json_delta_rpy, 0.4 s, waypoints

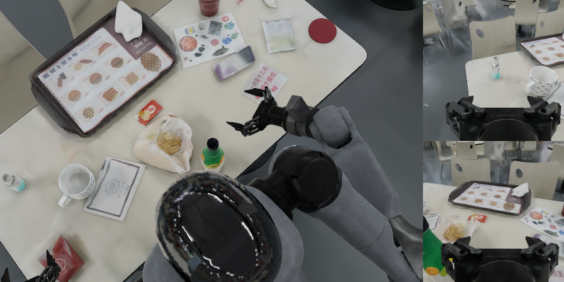R 278 -316 170, 79 31 -53, 35 -94 -3, 102. L 306 341 182, 80 -21 -57, -27 -96 -2, 102. Camera -51 49 1416, 23 -19 -95, -65 -76 0

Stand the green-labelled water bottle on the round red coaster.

{"right": {"position": {"x": -121.6, "y": 66.1, "z": -44.0}, "rotation": {"roll": -0.5, "pitch": -2.6, "yaw": 19.2}}}
